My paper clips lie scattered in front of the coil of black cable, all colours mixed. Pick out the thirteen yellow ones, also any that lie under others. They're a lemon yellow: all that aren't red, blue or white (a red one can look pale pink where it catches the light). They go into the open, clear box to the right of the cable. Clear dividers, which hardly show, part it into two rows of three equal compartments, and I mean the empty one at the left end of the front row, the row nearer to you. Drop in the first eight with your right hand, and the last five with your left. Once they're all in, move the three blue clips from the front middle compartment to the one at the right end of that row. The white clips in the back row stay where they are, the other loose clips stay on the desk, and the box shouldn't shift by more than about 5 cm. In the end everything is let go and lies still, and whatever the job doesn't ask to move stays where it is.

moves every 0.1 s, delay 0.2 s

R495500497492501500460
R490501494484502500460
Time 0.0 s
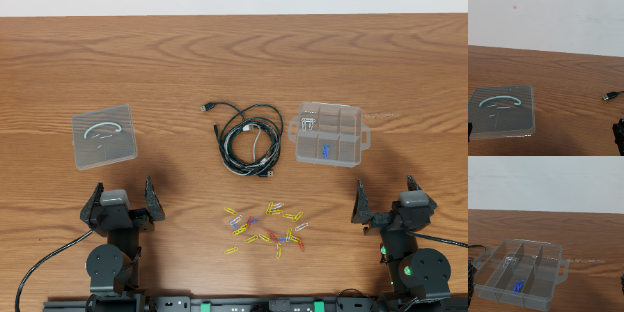C570 R564681304492509599600498508087 L439683304489513599599498511086

R483493489482503500460
R482482486485507501470
R482486484485511502482
R484490485485515503500
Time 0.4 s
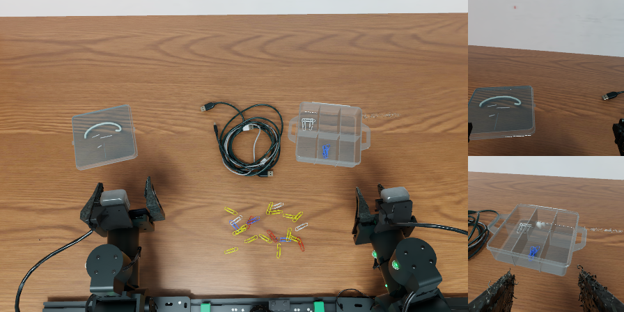C570 R556688300486533593599497516029 L439683304489513599599498511086

R495486494494516505500
R492486496495517507500
R484491491491514507500
R483490494494511507500
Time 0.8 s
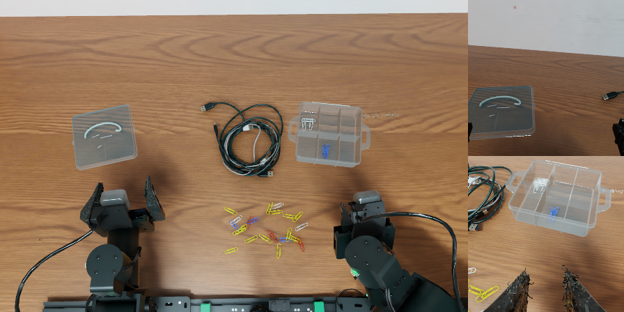C570 R549691293491554584599495514018 L439683304489513599599498511086

R479493494493511510500
R475498491489511509500
R477496494492508508500
R473502492489507509500
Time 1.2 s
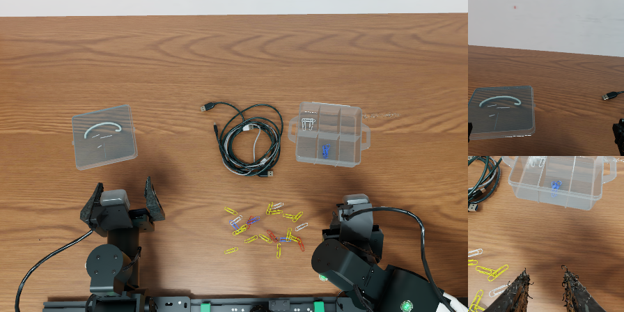C570 R544694289498566575600495507018 L439683304489513599599498511086

R469506488486506508500
R472502491489505508500
R470508489486505507500
R468511486483505507500
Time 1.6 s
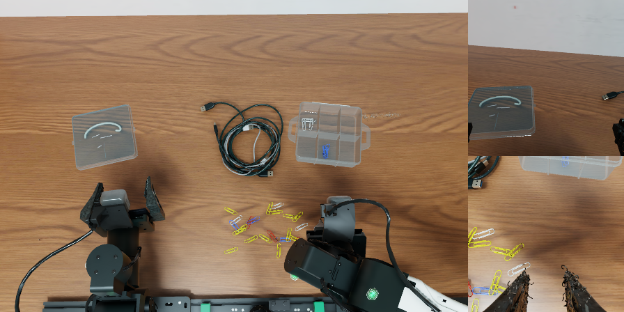C570 R538698285502577564600496502018 L439683304489513599599498511086

R471506490487503507500
R471512487485503506500
R469512487484503506500
R472510490486502505500
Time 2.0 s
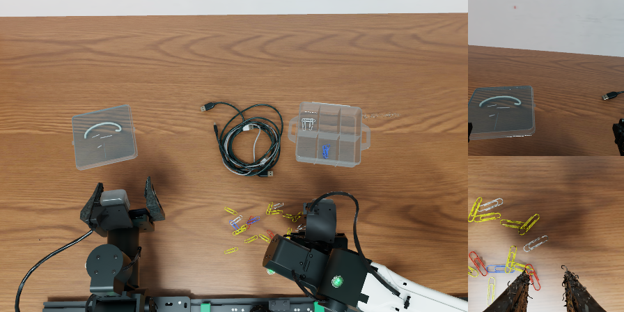C570 R532704281504586550600497498018 L439683304489513599599498511086

R473509491486502506500
R473507493486502506500
R474508494486502506500
R480503498491502505500
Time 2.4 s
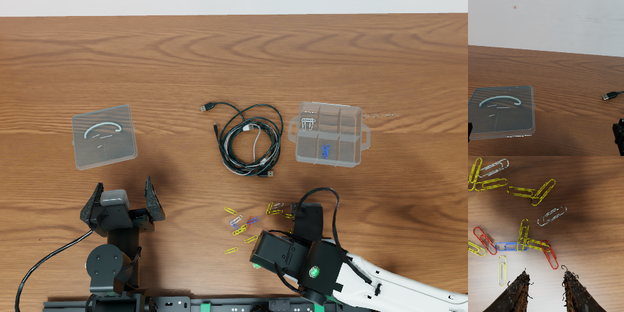C570 R527710277505594535600496497018 L439683304489513599599498511086

R482501500491503505500
R482501501490503505500
R483502502490503504500
R484502501490502504500
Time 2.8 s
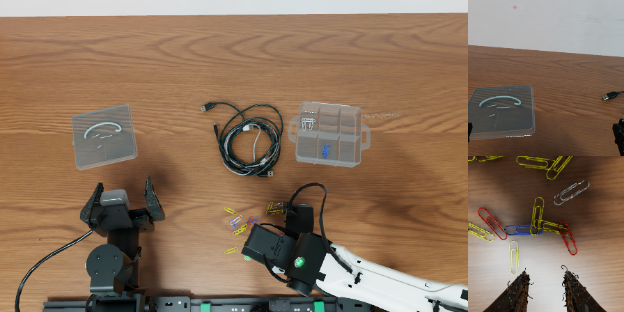C570 R524713274504597524600497496018 L439683304489513599599498511086

R485499502493500504500
R486499502489500504500
R486500502486500503500
R486501502486500503500
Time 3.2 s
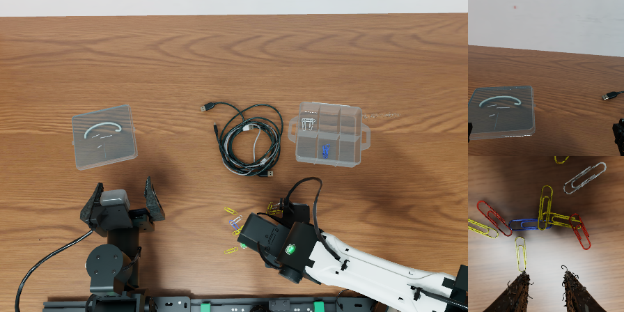C570 R521716273503599512600498492018 L439683304489513599599498511086

R487499501491499504500
R489497502495498504500
R490495504498498503500
R491495505
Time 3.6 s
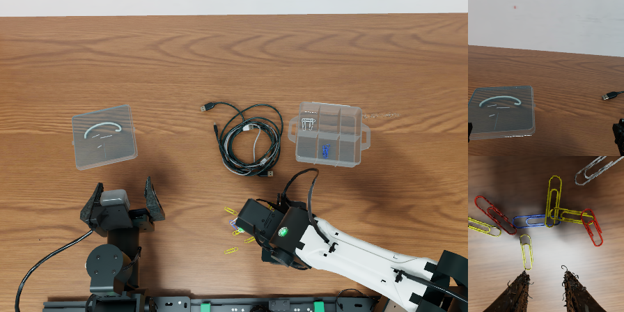C570 R520717273503600500599497490018 L439683304489513599599498511086

R492495505
R492495506
R494496505
R497498503
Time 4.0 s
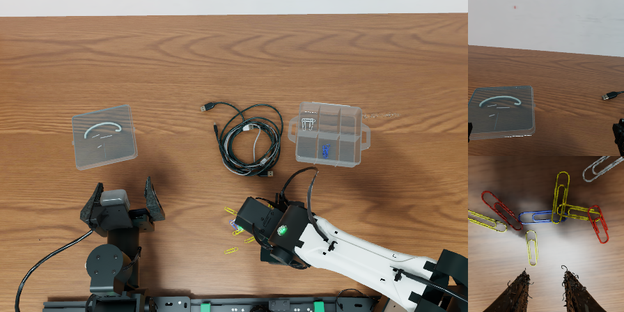C570 R519717273502600498600498491018 L439683304489513599599498511086

hold
hold
hold
R499505500
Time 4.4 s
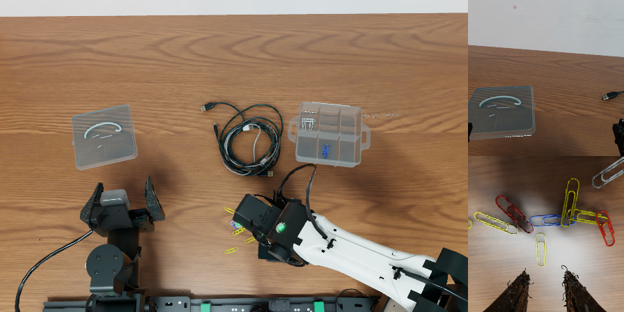C570 R517716274500600499600499492018 L439683304489513599599498511086

R498510499
R498513498
R499515497
R502512495
R505513494
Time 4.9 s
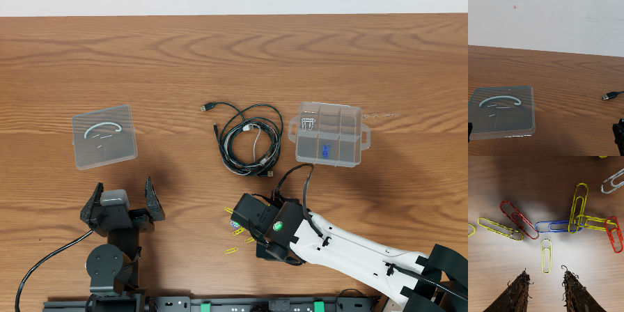C570 R516718275500600499600500492018 L439683304489513599599498511086

R506514493
R507516493
R509517492498501498500
R508514492
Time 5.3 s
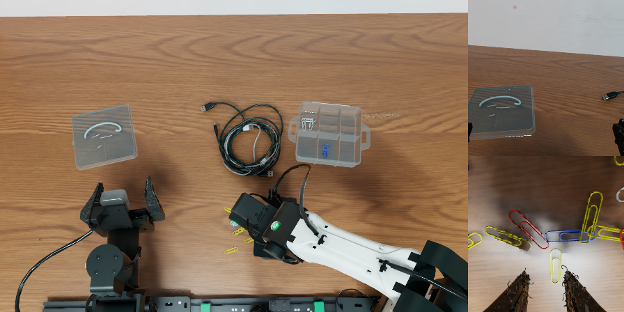C570 R515720275499600500600501492018 L439683304489513599599498511086

R508513492
R508513493
R508512493
R509510492499501497500
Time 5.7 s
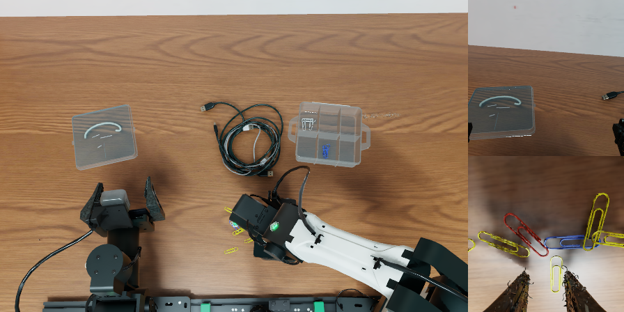C570 R515722275499600499600501492018 L439683304489513599599498511086

R508509493
R508508493
R508508493
R508508493
R507506495
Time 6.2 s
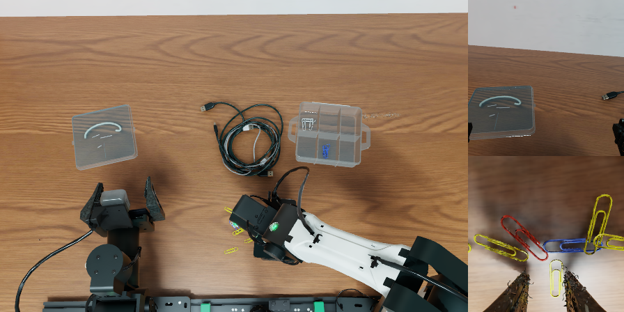C570 R515723275499600499600501492018 L439683304489513599599498511086

R503503497
R502502498
R502502498
R502502498
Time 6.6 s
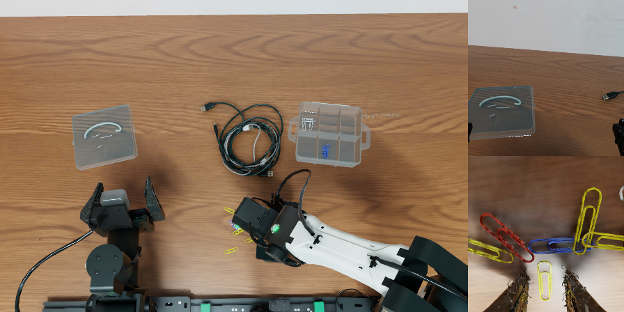C570 R517724274500600498600500491018 L439683304489513599599498511086

R502502498
R502502498500499499481
R502502498500499499481
R504502498500499499494
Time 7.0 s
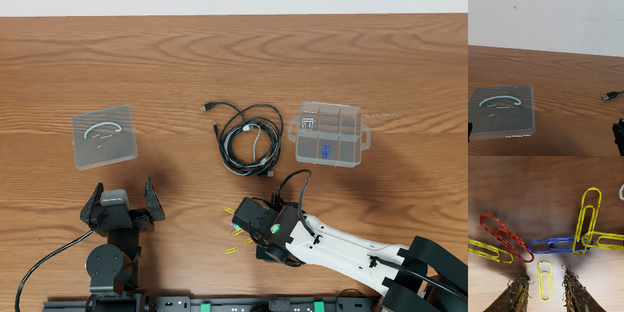C570 R517724274500600498600500490018 L439683304489513599599498511086

R503502498500499499493
R504502498500499499493
R498494502501499501493
R492486505503499503493
R493481505503500503493
R492476505503500503493
R493472505503499503493
R492471505503499503493
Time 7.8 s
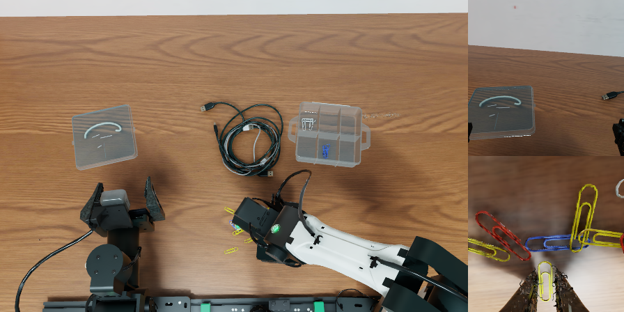C570 R517724273501600497600498490007 L439683304489513599599498511086

R493477505503499503493
R493483505503499503493
R492486506503499504493
R490486506503499504493
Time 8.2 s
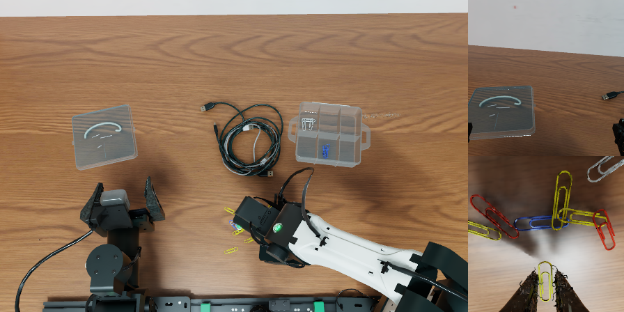C570 R519720272504600496599496490007 L439683304489513599599498511086

R490486507504499505493
R490486507504499505493
R490486507504499505493
R490487507503499504493
R491488506503499504493
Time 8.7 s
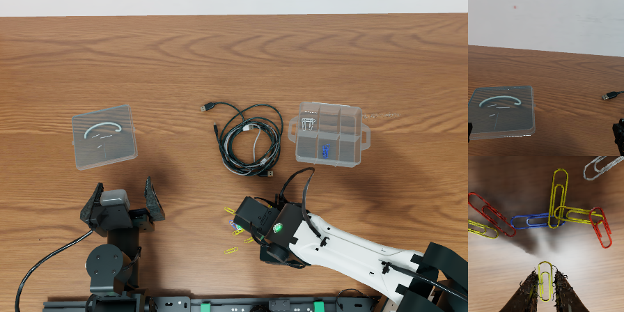C570 R519719272504600496599496490007 L439683304489513599599498511086

R494493504502499502493
R498496502
hold
hold
